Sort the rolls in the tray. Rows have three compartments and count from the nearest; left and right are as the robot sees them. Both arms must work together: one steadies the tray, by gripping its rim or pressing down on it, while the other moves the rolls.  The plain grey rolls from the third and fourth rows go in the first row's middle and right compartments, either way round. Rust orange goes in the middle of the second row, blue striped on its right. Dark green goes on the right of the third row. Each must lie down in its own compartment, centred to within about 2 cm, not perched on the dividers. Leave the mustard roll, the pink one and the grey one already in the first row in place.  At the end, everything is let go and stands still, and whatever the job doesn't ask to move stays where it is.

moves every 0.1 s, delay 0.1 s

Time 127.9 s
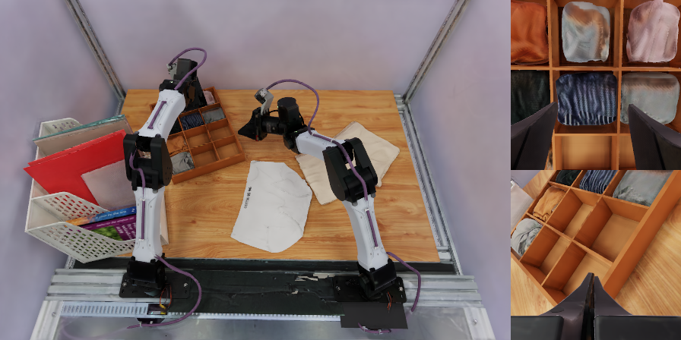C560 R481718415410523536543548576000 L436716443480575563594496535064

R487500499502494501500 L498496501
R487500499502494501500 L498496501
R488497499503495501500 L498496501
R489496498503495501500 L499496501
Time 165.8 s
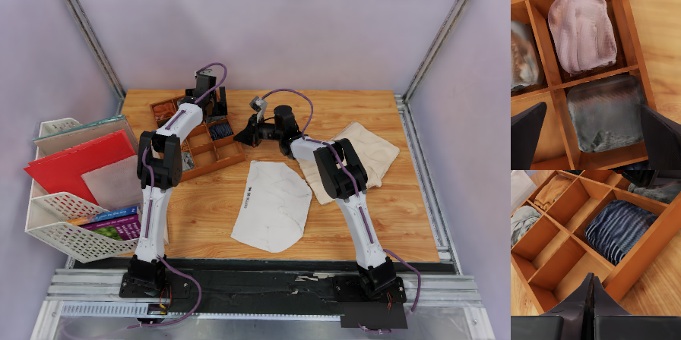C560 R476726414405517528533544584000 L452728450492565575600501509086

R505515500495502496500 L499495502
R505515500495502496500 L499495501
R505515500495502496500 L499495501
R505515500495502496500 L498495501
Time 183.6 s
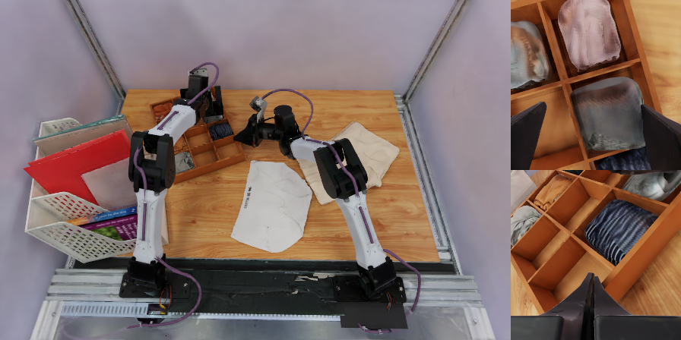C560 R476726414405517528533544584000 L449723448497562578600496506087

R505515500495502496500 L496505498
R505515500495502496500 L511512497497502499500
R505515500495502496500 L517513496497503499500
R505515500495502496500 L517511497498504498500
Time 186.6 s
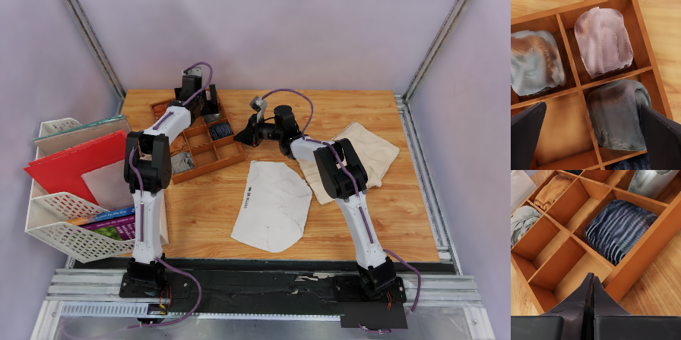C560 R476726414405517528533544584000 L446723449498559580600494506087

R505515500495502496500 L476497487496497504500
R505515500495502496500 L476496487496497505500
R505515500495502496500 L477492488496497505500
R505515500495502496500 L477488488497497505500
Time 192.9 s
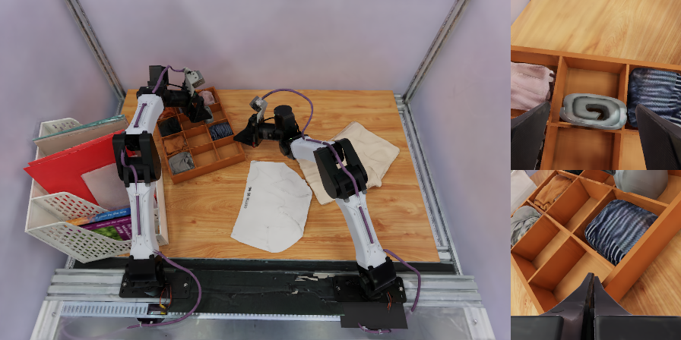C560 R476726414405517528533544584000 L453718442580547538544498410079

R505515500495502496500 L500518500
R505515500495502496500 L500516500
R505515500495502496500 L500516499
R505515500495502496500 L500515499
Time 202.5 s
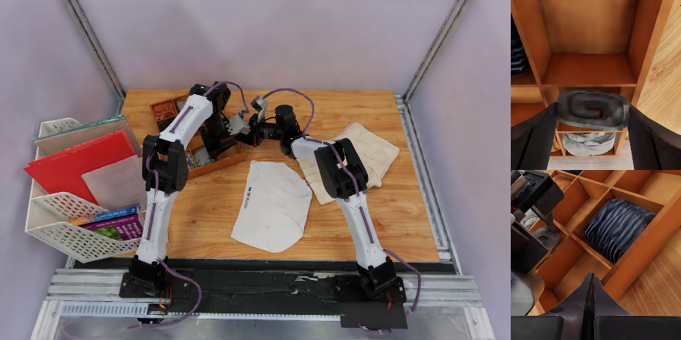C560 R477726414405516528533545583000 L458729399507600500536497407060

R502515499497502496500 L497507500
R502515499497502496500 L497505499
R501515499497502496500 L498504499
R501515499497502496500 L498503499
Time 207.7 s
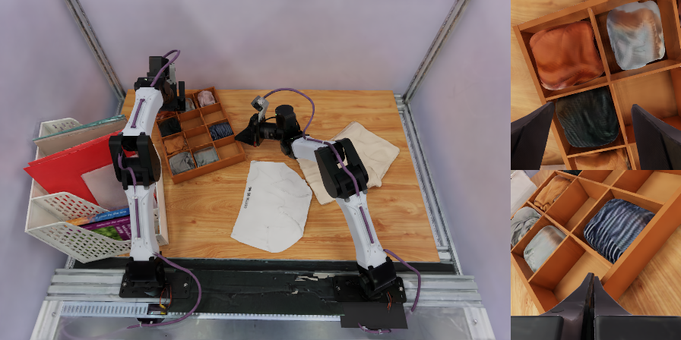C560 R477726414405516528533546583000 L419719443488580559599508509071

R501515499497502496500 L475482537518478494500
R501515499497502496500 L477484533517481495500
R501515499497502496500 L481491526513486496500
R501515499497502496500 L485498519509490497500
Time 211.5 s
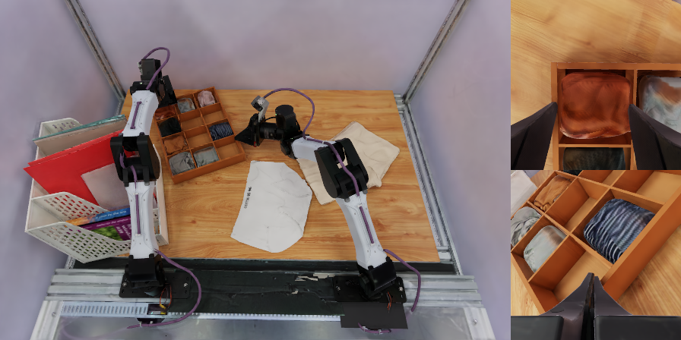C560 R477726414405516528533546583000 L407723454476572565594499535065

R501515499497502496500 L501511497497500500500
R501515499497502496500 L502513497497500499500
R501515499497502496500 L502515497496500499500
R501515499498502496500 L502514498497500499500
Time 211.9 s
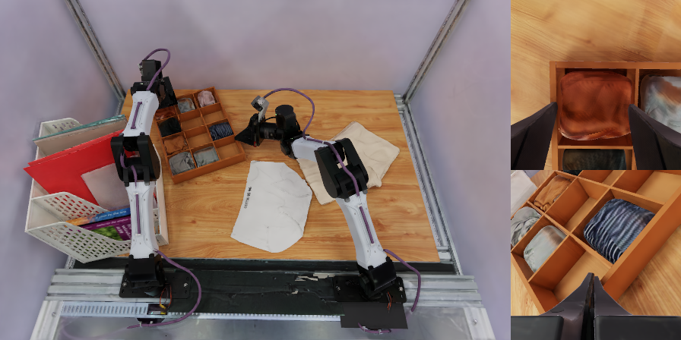C560 R477726414405516528533546583000 L407725453476573564594500535065

R501515499497502496500 L502512498
R501515499497502496500 L502514497497500500500
R501515499497502496500 L501513497497500500500
R501515499497502496500 L502513497497500500500
R501515499497502496500 L502512497
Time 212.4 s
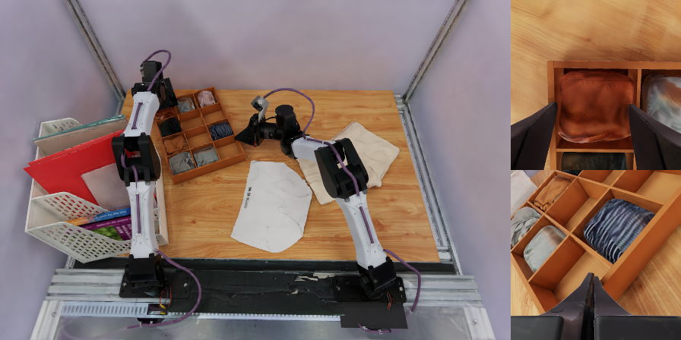C560 R477726414405516528533546583000 L407726453476574563594500535065

R501515499497502496500 L502511497
R501515498497502496500 L502511497
R501515499497502496500 L502511497
R501515499497502496500 L502511497
R501515499497502496500 L502511497
R501515499497502496500 L502510497
R501515499497502496500 L502509497
R501515499498502496500 L502509497
R501515498497502496500 L502508497
R501515499497502496500 L501508497
R501515499497502496500 L501508497
R501515499497502496500 L501507497
R501515499497502496500 L501507497
R501515499497502496500 L501507496
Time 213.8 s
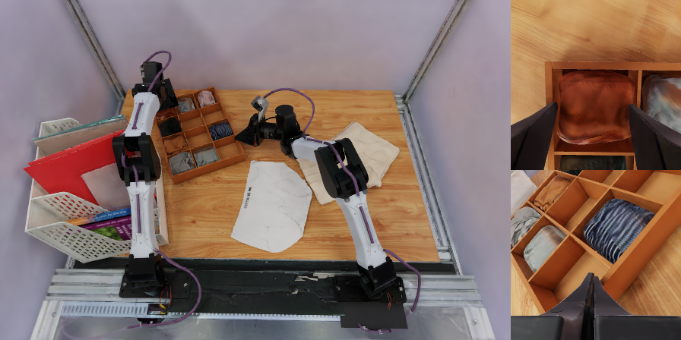C560 R477726414405516528533546583000 L408727454476574563594500535065

R501515499497502496500 L501507496
R501515499497502496500 L501506496
R501515499497502496500 L500504496
R501515499497502496500 L499501497
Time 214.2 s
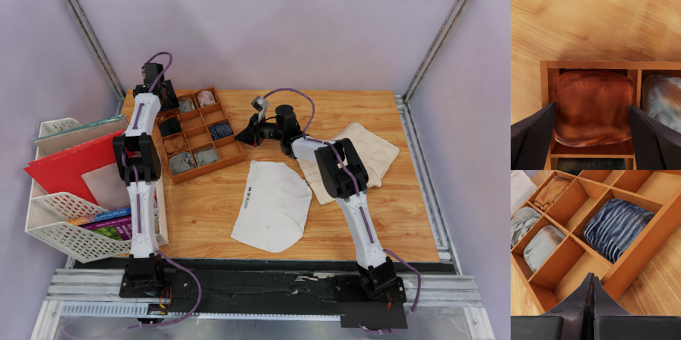C560 R477726414405516528533546583000 L408729454477574563594499535065

R501515499497502496500 L499499497
R501515499497502496500 L499497497
R501515499497502496500 L499497498
R501515499497502496500 L499497498
R501515498497502496500 L499496499
R501515499497502496500 L499496499
R501515499497502496500 L499496499
R501515499497502496500 L499496499
R501515499497502496500 L499496499
R501515499497502496500 L499495499
R501515499497502496500 L499494500
R501515498497502496500 L499494500
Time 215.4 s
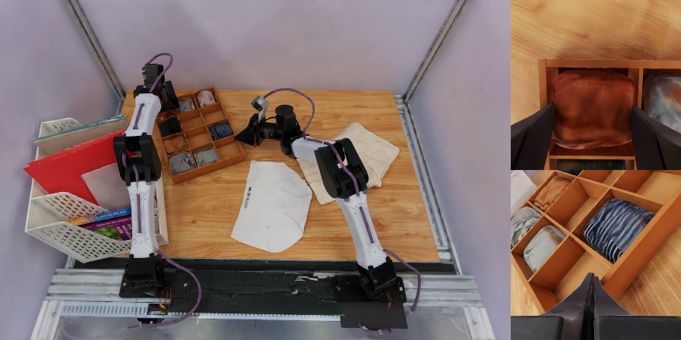C560 R477726414405516528533546583000 L408730453477575562594500535065

R501515499497502496500 L498495501
R501515499497502496500 L497495504
R501515499497502496500 L496495505503500500500
R501515499497502496500 L496495506504500500500
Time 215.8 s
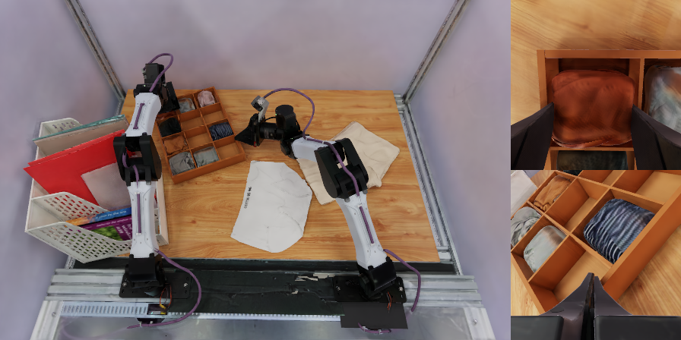C560 R477726414405516528533546583000 L409730451477577560594501534065

R501515499497502496500 L497495506504500500500
R501515499497502496500 L498495506503500500500
R501515499497502496500 L499495506503500500500
R501515499497502496500 L499495506503500500500
R501515499497502496500 L499495506503500500500
R501515499497502496500 L500495505503500500500
R501515499497502496500 L500495505503500500500
R501515499497502496500 L500495505503500500500
R501515499497502496500 L500496505503500500500
R501515499497502496500 L500496504
R501515499497502496500 L500496504
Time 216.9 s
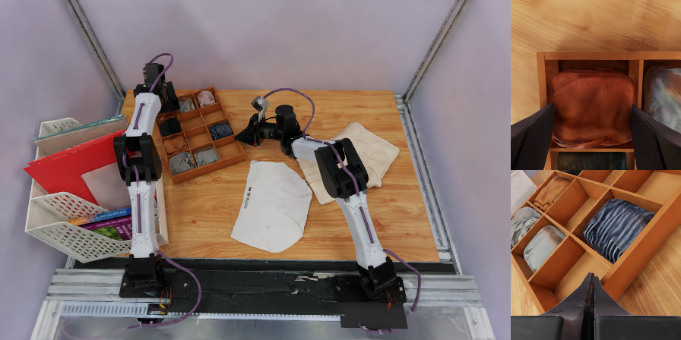C560 R477726414405516528533546583000 L409730452477577560594501534065

R501515499497502496500 L500497503
R501515499497502496500 L500498501
R501515499497502496500 L500498501
R501515499497502496500
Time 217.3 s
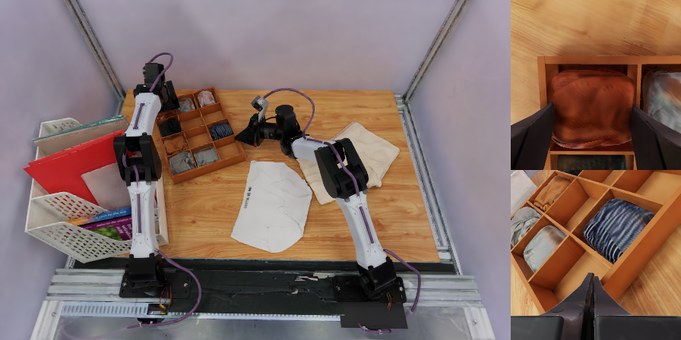C560 R477726414405516528533546583000 L409730453477576561594501534065

R501515498497502496500 L501497499
R501515499497502496500 L501497499
R501515499497502496500 L501497499
R501515499497502496500 L501497499
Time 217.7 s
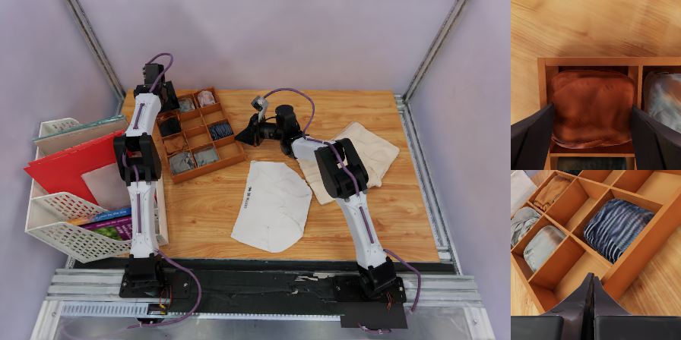C560 R477726414405516528533546583000 L408730453477575561594501534065

R501515498497502496500 L501497499
R501515498497502496500 L501497499
R501515499497502496500 L501497499500500500483
R501515499497502496500 L501497499500500500483
R501515499497502496500 L500497499500500500486
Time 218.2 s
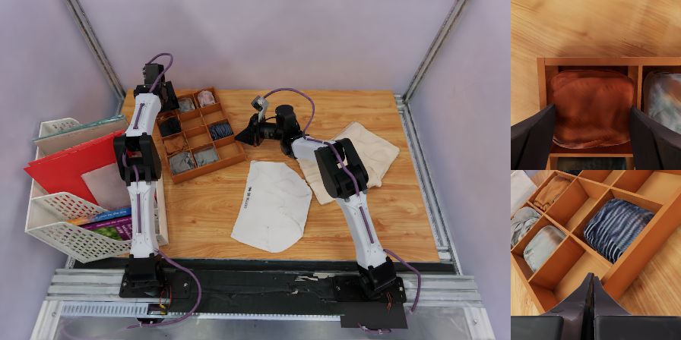C560 R477726414405516528533546583000 L408730453477575562594501534060

R501515498497502496500 L500497499500499500490
R501515499497502496500 L500497499500500500490
R501515499497502496500 L500497499500500500490
R501515499497502496500 L499498499
R501515499497502496500 L500498499
R501515498497502496500 L500492499501500500490
R501515499497502496500 L500487499502500500490
R501515499497502496500 L500471500505500500490
R501515499497502496500 L500456501508500500490
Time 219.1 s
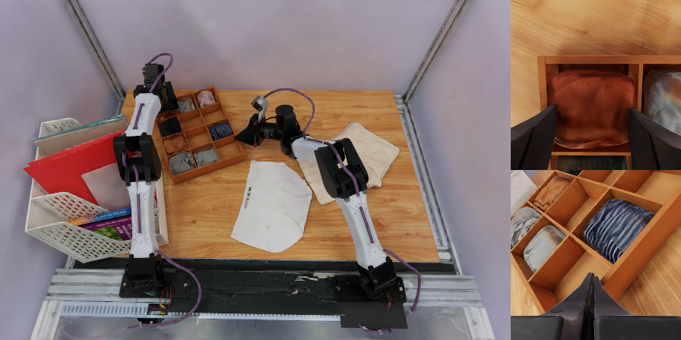C560 R477726414405516528533546583000 L408730452477576561594501534059

R501515499497502496500 L500440503511500500490
R501515499497502496500 L500430505514500501490
R501515499497502496500 L500438505513500501490
R501515499497502496500 L500450505511500500490
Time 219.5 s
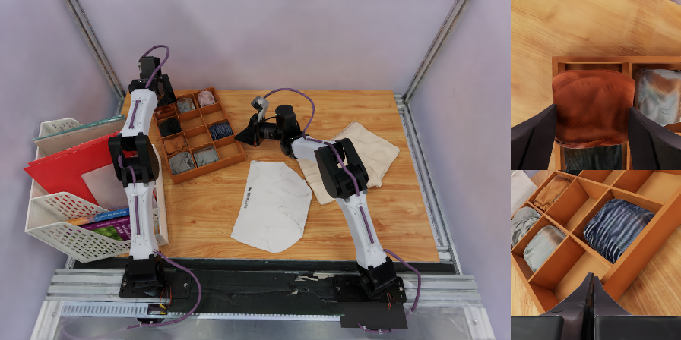C560 R477726414405516528533546583000 L408717452477571566594499534059

R501515499497502496500 L502469502507500500490
R501515499497502496500 L505483499505500500490
R501515498497502496500 L517488490503500501490
R501515499497502496500 L526487481504500501490
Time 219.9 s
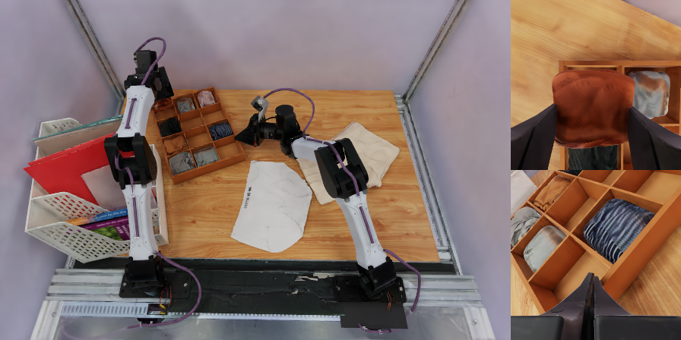C560 R477726414405516528533546583000 L409711451477569568594497534059

R501515499497502496500 L525481489506500502490
R501515498497502496500 L531475491509500502490
R501515499497502496500 L532474493510499502490
R501515499497502496500 L533483483508498502490
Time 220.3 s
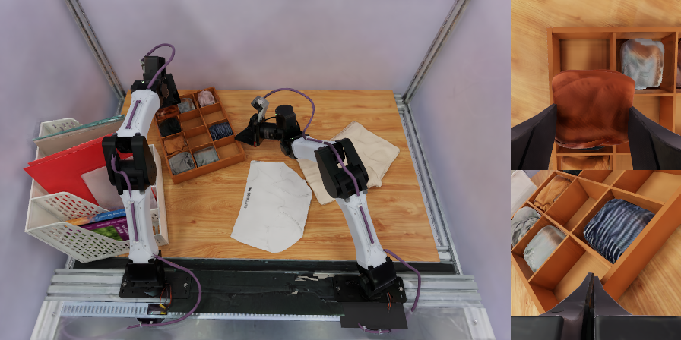C560 R477726414405516528533546583000 L416711443478571567594498533059

R501515499497502496500 L524485489507498502490
R501515499497502496500 L525484490507498502490
R501515498497502496500 L526484490508498502490
R501515499497502496500 L530487482506497503490
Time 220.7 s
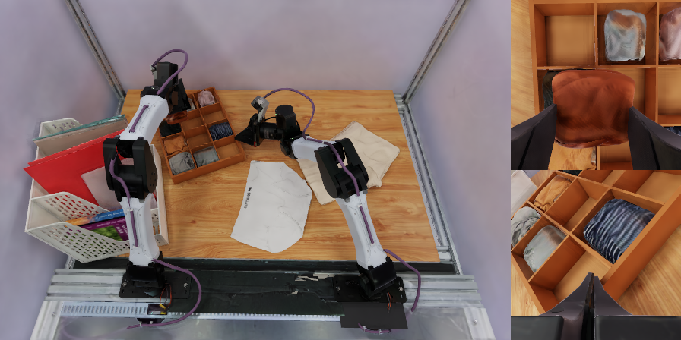C560 R477726414405516528533546583000 L425710436477570567595499533059

R501515499497502496500 L525487487506498503490
R501515499497502496500 L527485488506498502490
R501515498497502496500 L525487487506497502490
R501515499497502496500 L523490483505497502490
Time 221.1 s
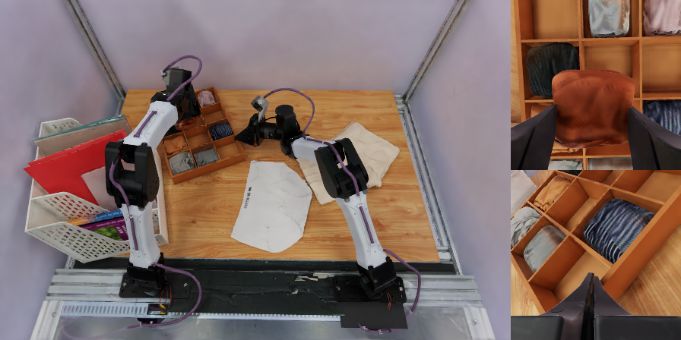C560 R477726414405516528533546583000 L434709429477570568595500532059

R501515499497502496500 L520490489505497502490
R501515499497502496500 L517492492505498502490
R501515498497502496500 L513494495505497501490
R501515499497502496500 L511499494503497502490
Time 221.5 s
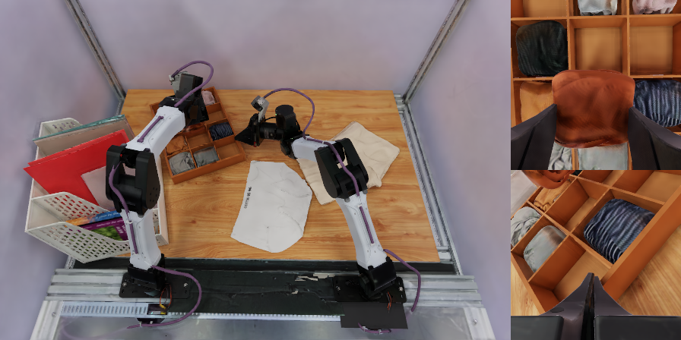C560 R477726414405516528533546583000 L440709423476569568595501532059

R501515499497502496500 L509497498503497501490
R501515499497502496500 L507498501503498501490
R501515499497502496500 L503500502503498501490
R501515499497502496500 L501504502
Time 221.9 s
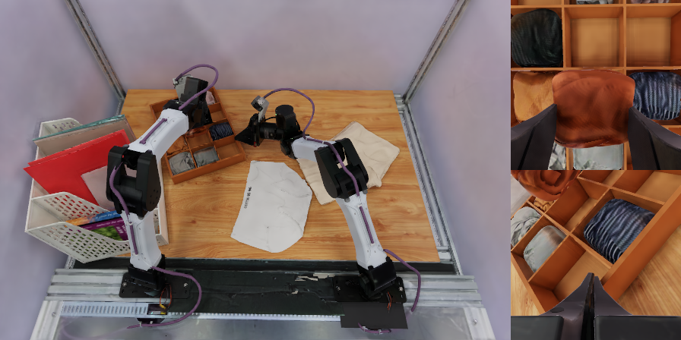C560 R477726414405516528533546583000 L443710421476570568594501533059

R501515499497502496500 L501504503502498501490
R501515499497502496500 L502502505
R501515499497502496500 L502501506503499501490
R501515499497502496500 L502503506502499501490
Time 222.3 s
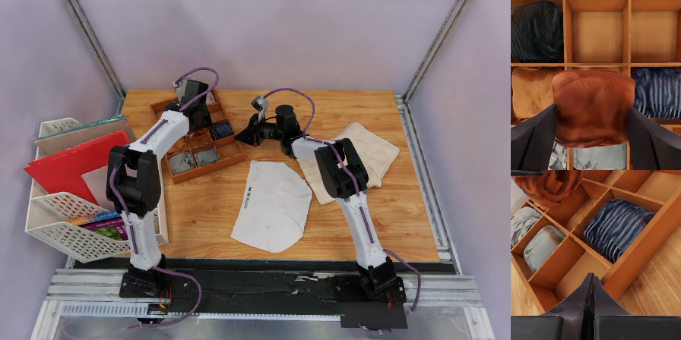C560 R477726414405516528533546583000 L442712420475570567594501534059

R501515499497502496500 L502503506
R501515499497502496500 L502503506
R501515499497502496500 L502503506
R501515499497502496500 L502503506
R501515499497502496500 L502503506
R501515498497502496500 L502503506
R501515499497502496500 L502503505
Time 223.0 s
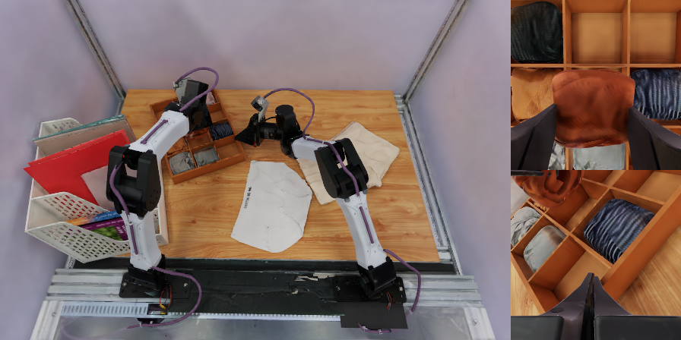C560 R477726414405516528533546583000 L442712420475570567594501534059

R501515498497502496500 L502503505
R501515499497502496500 L502504504
R501515499497502496500 L502504502
R501515498497502496500 L501502502
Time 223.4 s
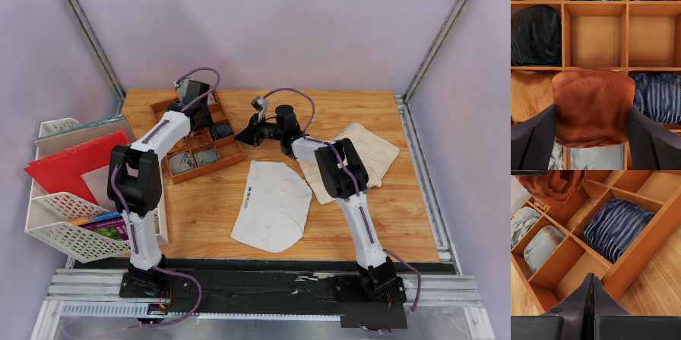C560 R477726414405516528533546583000 L443713421474569567594501534059

R501515499497502496500 L500498501
R501515499497502496500 L500496502
R501515499497502496500 L500496501
R501515499497502496500 L500496501
R501515499497502496500 L500496501
R501515499497502496500 L500497501
R501515499497502496500 L500496501
R501515498497502496500 L500497501
R501515499497502496500 L500498501
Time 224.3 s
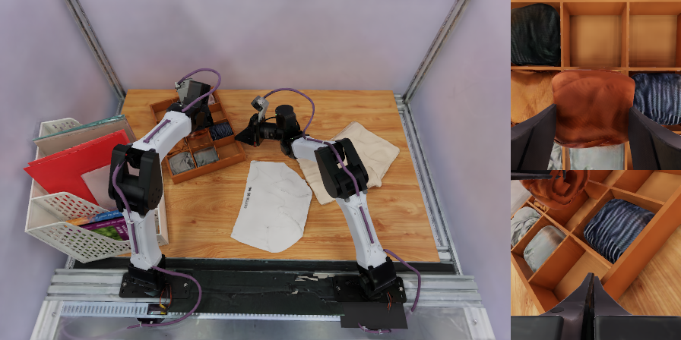C560 R477726414405516528533546583000 L443713421474569567594502535059

R501515499497502496500
R501515499497502496500
R501515499497502496500
R501515499497502496500 L500503499
R501515499497502496500 L500506499
R501515498497502496500 L500514499498500499490
R501515499497502496500 L499523498496500498490
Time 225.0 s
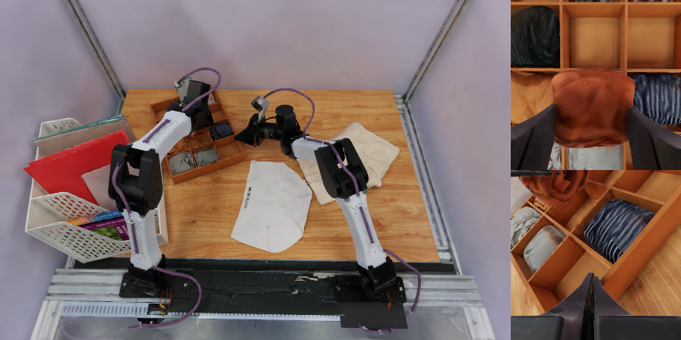C560 R477726414405516528533546583000 L443713422474569568594501535059

R501515499497502496500 L499532497495500498490
R501515499497502496500 L499539496493500498490
R501515499497502496500 L498540495493501498490
R501515499497502496500 L498539493492501498490
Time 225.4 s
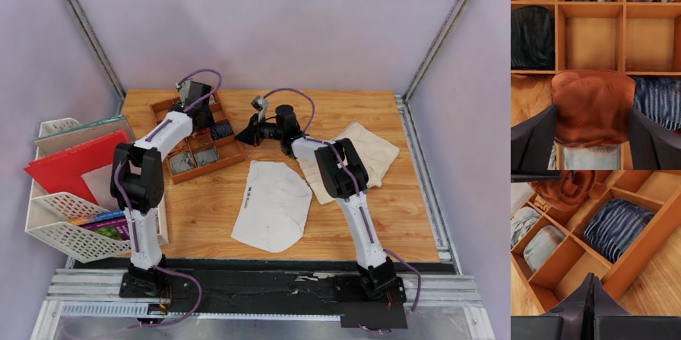C560 R477726414405516528533546583000 L444716423474569568594501535059

R501515499497502496500 L498534493493501498490
R501515499497502496500 L498530493494501498490
R501515499497502496500 L497529493494500498490
R501515498497502496500 L497529493494500498490
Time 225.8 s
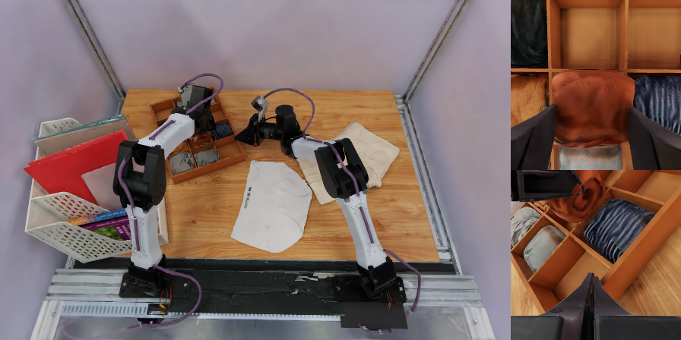C560 R477726414405516528533546583000 L444721423475571566594501534059

R501515499497502496500 L497528493494500498490
R501515499497502496500 L497528493494501498490
R501515499497502496500 L497528493494501498490
R501515499497502496500 L497525493495501498490
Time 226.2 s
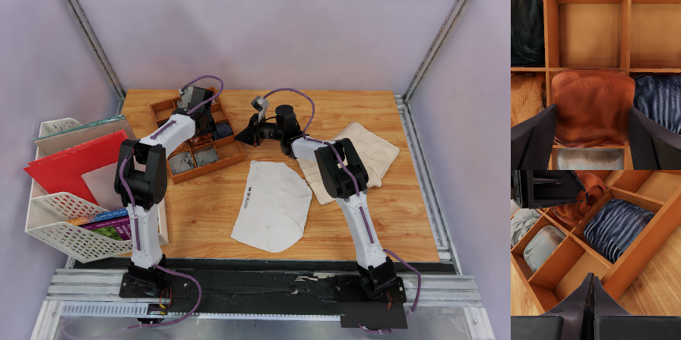C560 R477726414405516528533546583000 L444724423475572565594501535059

R501515498497502496500 L497523493495501498490
R501515499497502496500 L497521493495500498490
R501515499497502496500 L497520493495500498490
R501515499497502496500 L497519493496500499490
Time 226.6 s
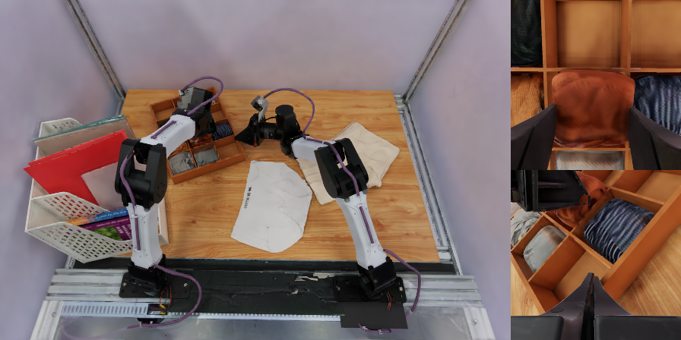C560 R477726414405516528533546583000 L444725423476573564594501534059

R501515499497502496500 L497519493496501499490
R501515499497502496500 L497517493496501499490
R501515499497502496500 L497512495497500499490
R501515499497502496500 L499505497
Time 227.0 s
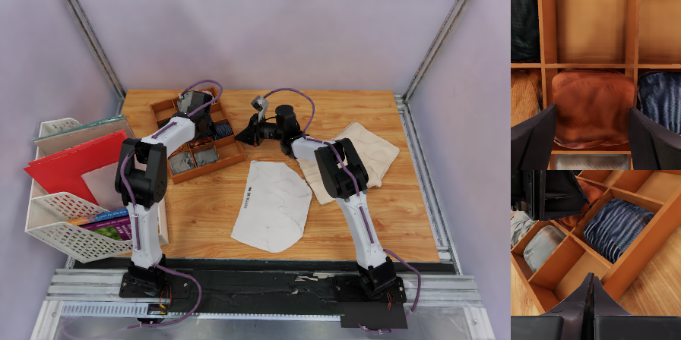C560 R477726414405516528533546583000 L443729421477575562594501534059

R501515499497502496500
R501515498497502496500
R501515499497502496500
R501515499497502496500
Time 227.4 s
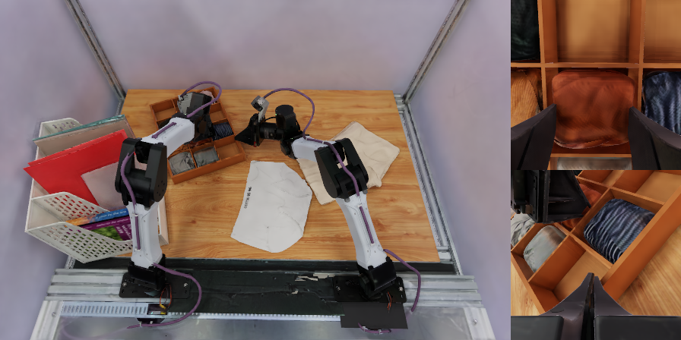C560 R477726414405516528533546583000 L443730421477575562594500535059

R501515499497502496500
R501515498497502496500
R501515499497502496500
R501515499497502496500 L499499499
R501515499497502496500 L499499499
R501515499497502496500
R501515498497502496500 L499495499500500501514
R501515499497502496500 L499491499500500501512
R501515499497502496500 L500484499501500501510
R501515499497502496500 L500477500502500502500
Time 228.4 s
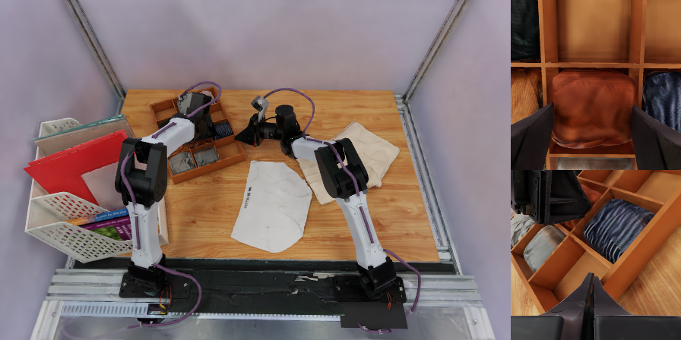C560 R477726414405516528533546583000 L443730421477575562594500535066

R501515498497502496500 L500467500504500502500
R501515499497502496500 L500456500505500503500
R501515499497502496500 L497450501506500503500
R501515498497502496500 L493445504507500503500
R501515499497502496500 L479453514505500502500
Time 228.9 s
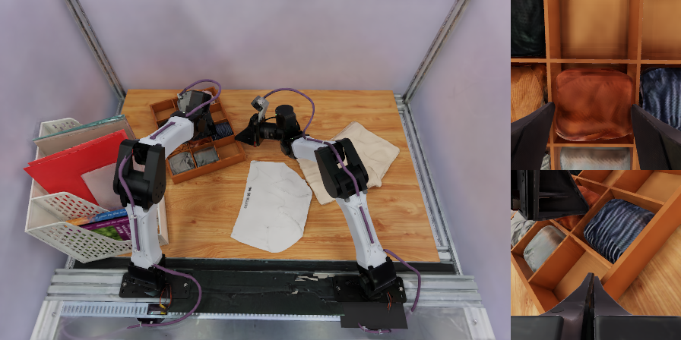C560 R477726414405516528533546583000 L443726420477575562594500535070

R501515499497502496500 L468463521503500501500
R501515498497502496500 L466473521501501500500
R501515499497502496500 L463482522499501499500
R501515499497502496500 L467492521496503498500
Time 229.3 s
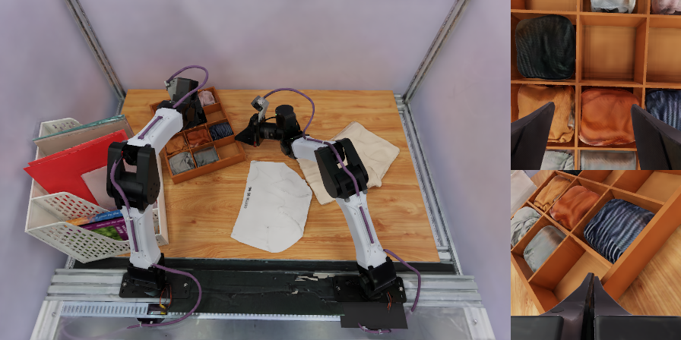C560 R477726414405516528533546583000 L434715425475572565593499538070

R501515499497502496500 L468497523494505497500
R501515499497502496500 L478500518494505498500
R501515498497502496500 L478503515494505498500
R501515499497502496500 L479504514495505498500
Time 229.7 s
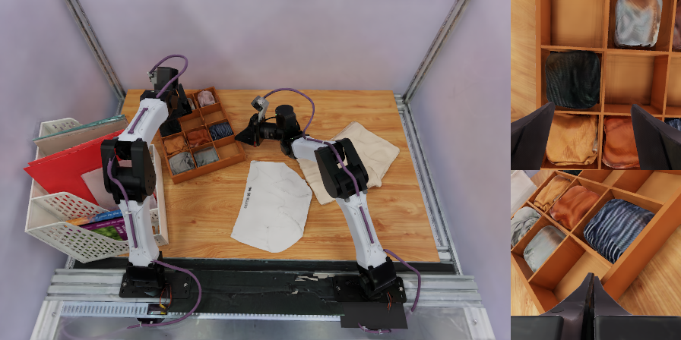C560 R477726414405516528533546583000 L422713431476574563592497539070

R501515499497502496500 L485503513496505498500
R501515499497502496500 L491509510496505498500
R501515499497502496500 L494514505496505499500
R501515499497502496500 L498514504497504499500
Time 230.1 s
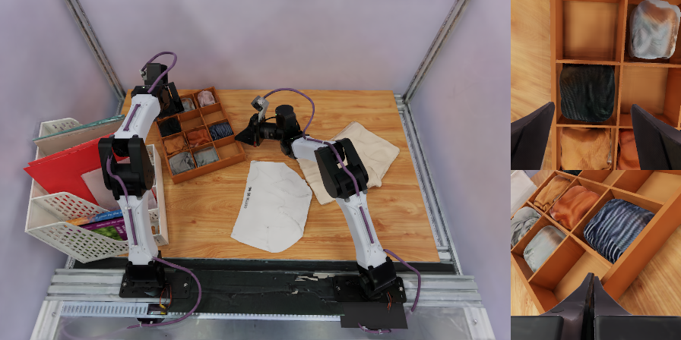C560 R477726414405516528533546583000 L417715434478577560593497538070

R501515499497502496500 L499513504497504500500
R501515498497502496500 L499514504497503500500
R501515499497502496500 L498515503497503500500
R501515499497502496500 L498515503497503500500
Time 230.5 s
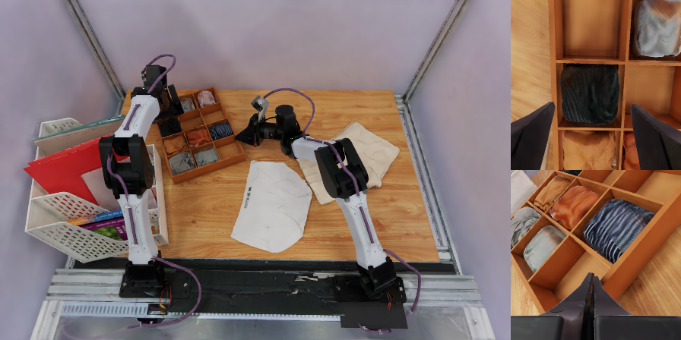C560 R477726414405516528533546583000 L416718434479579558593498536070

R501515499497502496500 L497514503498502500500
R501515498497502496500 L498512503
R501515499497502496500 L499513503498502500500
R501515499497502496500 L499515502498503500500
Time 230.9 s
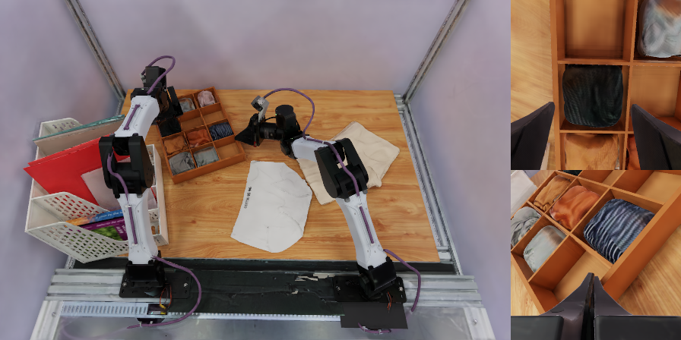C560 R477726414405516528533546583000 L416720433479579557593498537070

R501515499497502496500 L499515502498503500500
R501515499497502496500 L499513503498502500500
R501515498497502496500 L499510504
R501515499497502496500 L500509504
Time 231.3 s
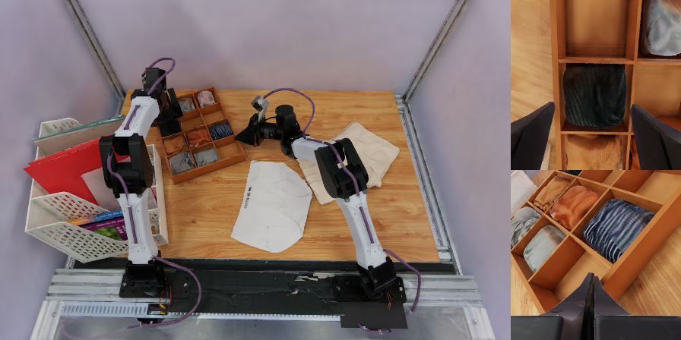C560 R477726414405516528533546583000 L415721433479580556593499536070

R501515499497502496500 L500507505
R501515499497502496500 L500506505
R501515499497502496500 L500505505
R501515498497502496500 L500501505
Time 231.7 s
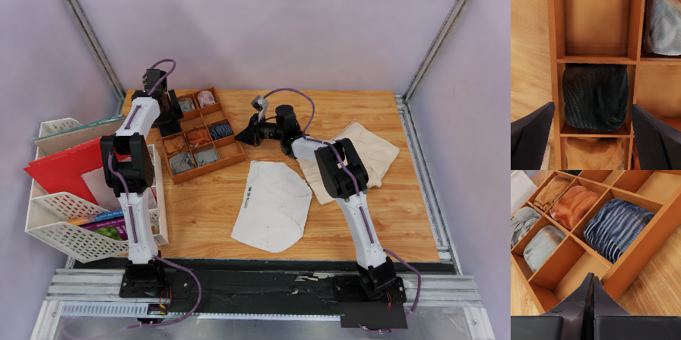C560 R477726414405516528533546583000 L415724433480581555593499536070

R501515499497502496500 L500495505
R501515499497502496500 L500491505503501500500
R501515499497502496500 L500491505
R501515499497502496500 L500493503
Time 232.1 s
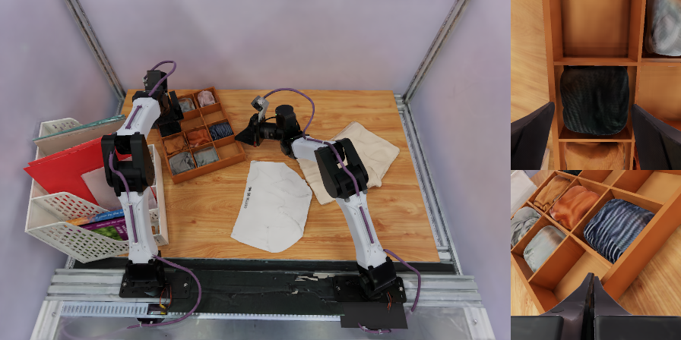C560 R477726414405516528533546583000 L415725433480581555594499535070

R501515499497502496500 L500495501
R501515499497502496500 L500497500
R501515499497502496500 L500497499
R501515499497502496500 L500498499
R501515499497502496500 L500498499
R501515499497502496500 L500498499
R501515498497502496500 L500498499
R501515498497502496500 L500498499
R501515499497502496500 L500498499
R501515498497502496500 L500498499
R501515498497502496500 L500498499
R501515499497502496500
R501515498497502496500 L501500499500500500492
R501515499497502496500 L502502498499500500492
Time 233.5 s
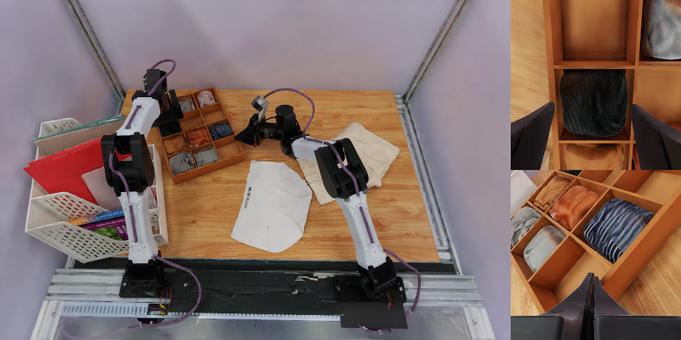C560 R477726414405516528533546583000 L415724434480581556594499534069

R501515498497502496500 L502504498499500500494
R501515499497502496500 L502506498
R501515499497502496500 L502508498498500500500
R501515499497502496500 L502511497
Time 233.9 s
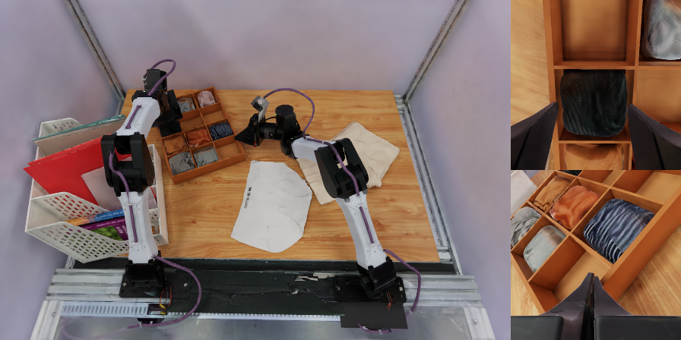C560 R477726414405516528533546583000 L415724434480581556594499534063

R501515499497502496500 L502514497496500500500
R501515499497502496500 L502517496496500500500
R501515498497502496500 L502519496495500499500
R501515499497502496500 L502521496495500499500
R501515498497502496500 L502524495494500500500
R501515499497502496500 L502526495494500500500
R501515499497502496500 L502526495494500500500
R501515499497502496500 L502526495494500500500
R501515499497502496500 L502526495494500500500
R501515499497502496500 L502526495494500499500
R501515498497502496500 L501526495494500499500
R501515499497502496500 L502526495494500500500
R501515499497502496500 L502524495494500500500
R501515499497502496500 L501517496496500500500
